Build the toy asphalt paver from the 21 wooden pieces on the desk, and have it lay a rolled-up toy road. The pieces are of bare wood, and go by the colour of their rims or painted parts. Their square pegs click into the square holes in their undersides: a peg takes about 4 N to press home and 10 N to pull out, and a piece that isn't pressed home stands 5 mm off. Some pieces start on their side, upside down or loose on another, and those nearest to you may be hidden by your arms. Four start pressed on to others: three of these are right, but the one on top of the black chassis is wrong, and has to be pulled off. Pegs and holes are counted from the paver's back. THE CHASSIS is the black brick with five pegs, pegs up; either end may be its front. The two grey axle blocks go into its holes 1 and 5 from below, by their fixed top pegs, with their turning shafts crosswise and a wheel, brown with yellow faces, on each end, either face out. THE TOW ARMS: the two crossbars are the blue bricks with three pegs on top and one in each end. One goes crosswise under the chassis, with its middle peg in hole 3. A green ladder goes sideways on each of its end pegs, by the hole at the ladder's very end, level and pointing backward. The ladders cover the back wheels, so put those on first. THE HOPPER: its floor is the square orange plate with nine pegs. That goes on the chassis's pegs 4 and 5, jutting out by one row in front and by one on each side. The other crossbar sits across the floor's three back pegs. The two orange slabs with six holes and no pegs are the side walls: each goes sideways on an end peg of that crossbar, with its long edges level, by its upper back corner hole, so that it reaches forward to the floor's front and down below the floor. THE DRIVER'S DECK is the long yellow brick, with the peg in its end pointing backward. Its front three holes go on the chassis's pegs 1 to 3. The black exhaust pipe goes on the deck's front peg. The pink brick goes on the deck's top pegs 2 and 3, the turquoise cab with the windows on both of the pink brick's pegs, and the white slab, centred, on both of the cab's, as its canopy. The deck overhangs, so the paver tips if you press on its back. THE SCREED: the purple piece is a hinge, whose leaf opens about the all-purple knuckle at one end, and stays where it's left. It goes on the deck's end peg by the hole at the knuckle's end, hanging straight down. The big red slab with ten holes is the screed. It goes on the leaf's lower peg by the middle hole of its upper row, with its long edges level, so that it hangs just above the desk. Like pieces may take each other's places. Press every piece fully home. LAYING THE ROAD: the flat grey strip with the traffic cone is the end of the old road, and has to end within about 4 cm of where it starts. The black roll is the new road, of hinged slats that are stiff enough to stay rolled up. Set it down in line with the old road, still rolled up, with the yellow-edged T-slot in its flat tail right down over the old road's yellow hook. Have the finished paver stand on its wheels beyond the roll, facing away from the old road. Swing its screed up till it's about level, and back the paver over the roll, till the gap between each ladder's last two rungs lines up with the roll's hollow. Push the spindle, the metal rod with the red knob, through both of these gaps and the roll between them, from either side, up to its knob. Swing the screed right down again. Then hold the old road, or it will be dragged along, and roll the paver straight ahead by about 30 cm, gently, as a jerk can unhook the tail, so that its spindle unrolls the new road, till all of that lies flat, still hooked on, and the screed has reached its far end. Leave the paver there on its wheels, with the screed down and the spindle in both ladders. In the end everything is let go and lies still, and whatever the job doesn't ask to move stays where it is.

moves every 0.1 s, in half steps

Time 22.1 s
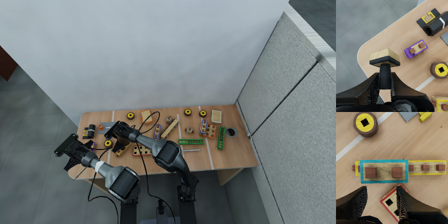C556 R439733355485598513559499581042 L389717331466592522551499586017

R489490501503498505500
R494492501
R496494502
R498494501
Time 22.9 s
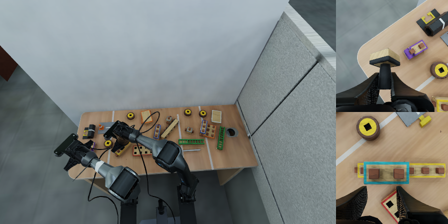C556 R437732356483597514558498582042 L388717331466591522551499586017

R493506508499500503540
R488512516499500503540
R482530521499498503540
R482550526498500501523
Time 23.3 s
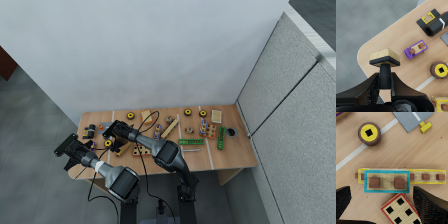C556 R435733357480597515557499582093 L388717331466591522551499586017

R489556522497500499510
R492552515
R499536507
R504526503
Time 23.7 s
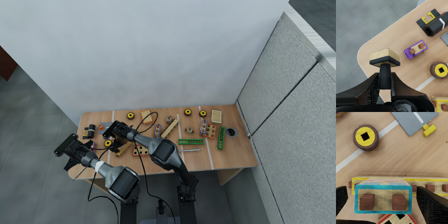C556 R432738360478596515556500583098 L388717331466591522551499586017

R509520500
R511520499495502496500
R511520499495502496500
R511520499495502496500
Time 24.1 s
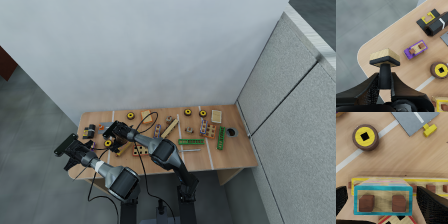C556 R432739360479597515556500583098 L388717331466591522551499586017

R511516499
R506510499
R503504501
hold
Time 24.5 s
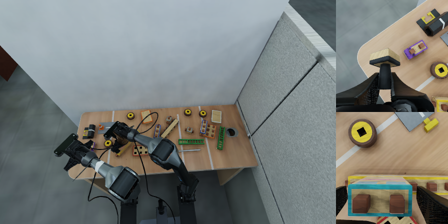C556 R433741360480597514557500582098 L388717331466591522551499586017

hold
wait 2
R500500500500500500460
R500500500500500500460
R500500500500500500460
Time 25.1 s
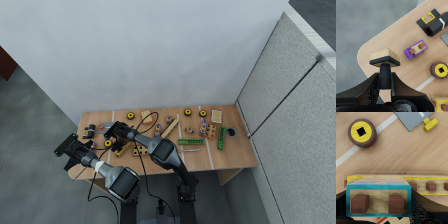C556 R433741360480597514557500582064 L388717331466591522551499586017

R500500500500500500460
R500500500500500500460
R500500500500500500460
R499500498500500500460
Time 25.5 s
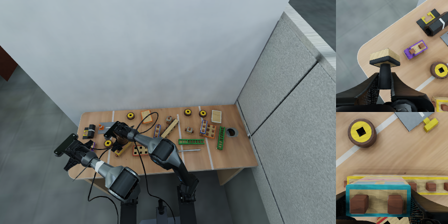C556 R433741360480597513557500582063 L388717331466591522551499586017

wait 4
R500478500
R502456499
R511448512501532502490
R519444526502562504490
R526454540503592505490
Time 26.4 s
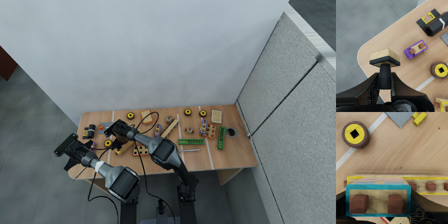C556 R436737361484598515571501570063 L388717331466591522551499586017

R533464548505604504490
R525494539506578503490
R517522527506546503490
R507522517505518502490
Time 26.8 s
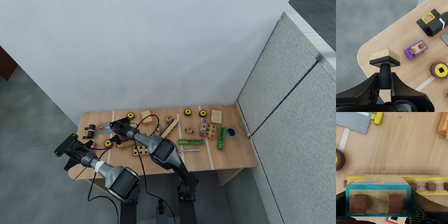C556 R439737365491597521593500538063 L388717331466591522551499586017

R502512512503506501490
R500498512
R500490512
R499488510
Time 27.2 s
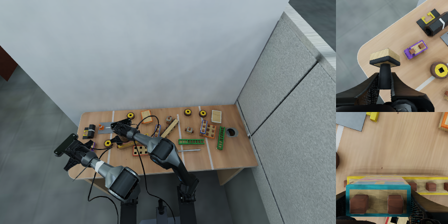C556 R440740366492597521594500535063 L388717331466591522551499586017

R499488510
R499488510
R498488508
R497490506
R497492504
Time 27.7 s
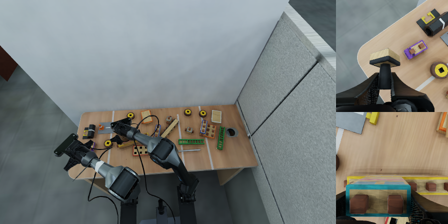C556 R440739367492597522594500535063 L388717331466591522551499586017

R498494501
hold
hold
hold
hold
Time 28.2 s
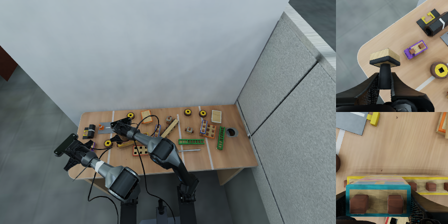C556 R440739367492597522593500536063 L388716331466591522551499586017

hold
R499506503
R497512504
R497514504
R501518502
R503522501
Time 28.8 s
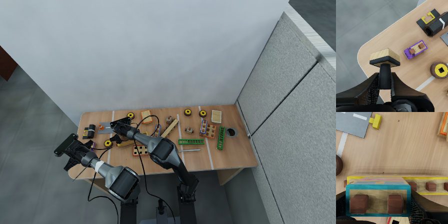C556 R439738367490597524593501536063 L388716331466591522551499586017

R504526500
R506532499495500496490
R507534496494500494490
R509534495494500494490
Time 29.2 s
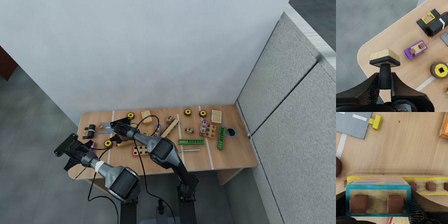C556 R438740368490597524593501536063 L388716331466591522551499586017

R508528493495502496490
R508524493
R508522493
R508522493
R508522493
R508522493
R500500500500500500490
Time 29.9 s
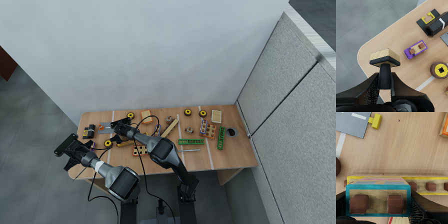C556 R438740368489597524593501536063 L388716331466591522551499586017

hold
hold
hold
R500502500500500500523
R500502500500500500523
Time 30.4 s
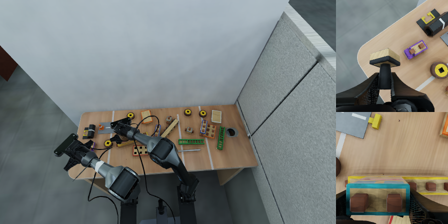C556 R438740368489596524593502536074 L388716331466591522551499586017

R500502500500500500519
hold
R504502498
hold
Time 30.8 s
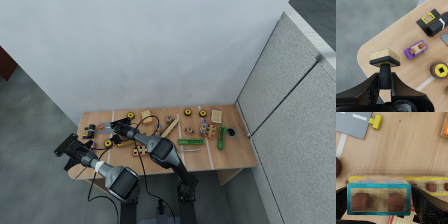C556 R438741368489596524593502536085 L388716331466591522551499586017

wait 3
R503480494
R506460490
R508432486501502502500
R508408485501502506500
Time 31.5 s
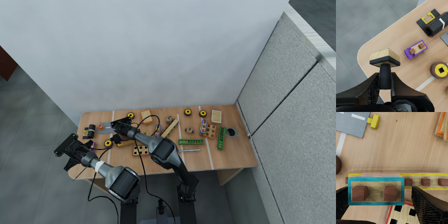C556 R440736367490597524594501535085 L388716331466591522551499586017

R515410494494522519500
R522422504485542531500
R538452516471572539500
R549474523458588541500
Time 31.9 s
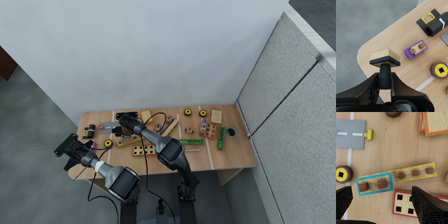C556 R444726369482596521598514516085 L388716331466591522551499586017

R555490522450598543500
R557494521446600543500
R554492521447600545500
R550490525449600544500
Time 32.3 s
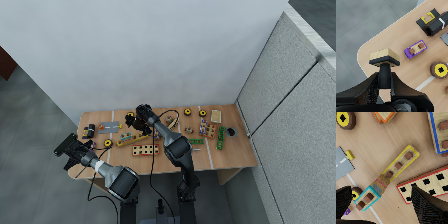C556 R457726374468595507580530448085 L388716331466591522551499586017

R549492528449600544500
R548496531449600544500
R535542522445572528500
R521586514441542514500
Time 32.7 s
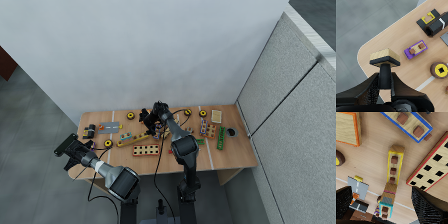C556 R465730379454589501537520409085 L388716331466591522551499586017

R506598503450514504500
R502590495457500501500
R496544497477496503500
R493512499491494505500
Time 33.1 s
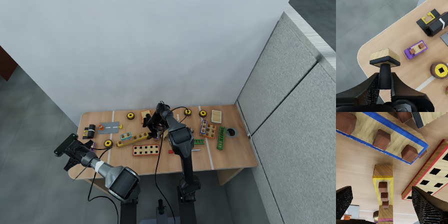C556 R467744379455588484533500406085 L388716331466591522551499586017

R491494500498496505500
R491490500
R491490500
R491490500
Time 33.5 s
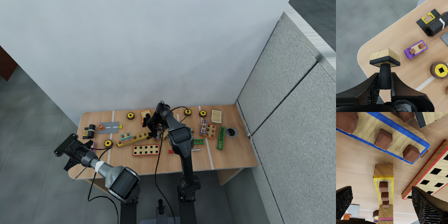C556 R467744379454587483534500406085 L388716331466591522551499586017

R493492499
R496496497
hold
hold
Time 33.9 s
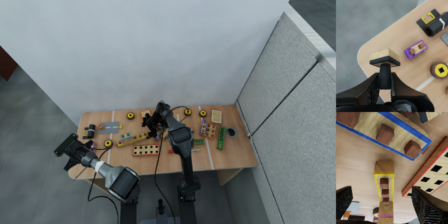C556 R466743379453586483535500406085 L388716331466591522551499586017

hold
R496508497500500500483
R491516496499500498483
R485528492499500498491
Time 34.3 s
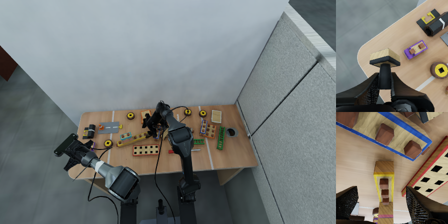C556 R466744379453586482535500406069 L388716331466591522551499586017

R480540488
R474548487
R473552488
R478544489
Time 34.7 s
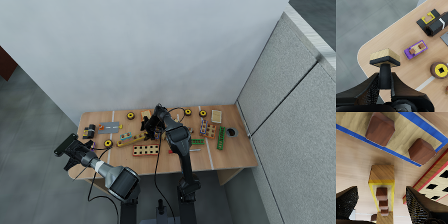C556 R463750377453586482535499406068 L388716331466591522551499586017

R482536492
R490522494
R494514497
R498508496
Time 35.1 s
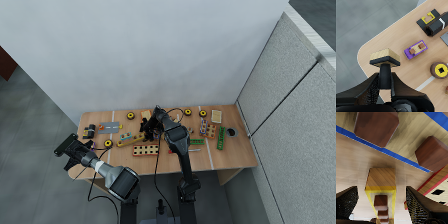C556 R461753377453586482535499406068 L388716331466591522551499586017

R498508496
R497508495
R497508495
R498506496
R501504497
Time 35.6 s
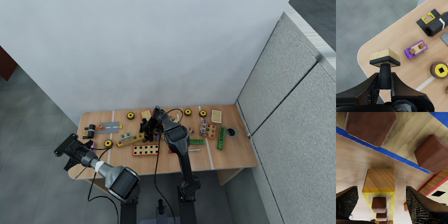C556 R461754376453587482535499406068 L388716331466591522551499586017

hold
hold
hold
R500498500500498500460
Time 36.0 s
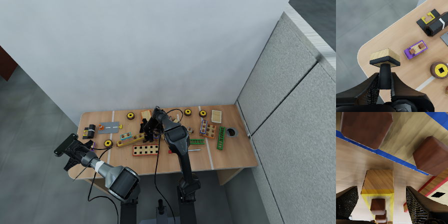C556 R461754376454587482535499406061 L388716331466591522551499586017

R500498500500498500460
R500498500500500500460
R500498500500500500466
R500498500500500500469
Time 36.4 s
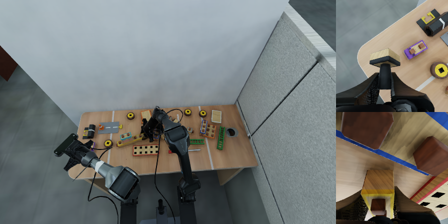C556 R461754376454587482535499406031 L388716331466591522551499586017

R500498500500500500469
R500500500500500500469
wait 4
R500476500 L466486496
R500452500 L432470492
R467436477 L407460489
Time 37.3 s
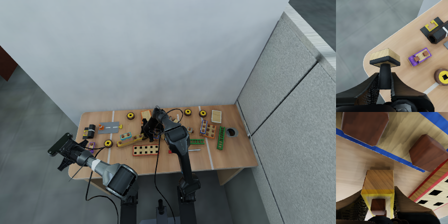C556 R461753376454587481535498406031 L383714330464591522551500586017

R434424454 L404462491
R402430433 L441480496499502494490
R390440423 L477496499498502492490
R387456422 L503508501498500492490
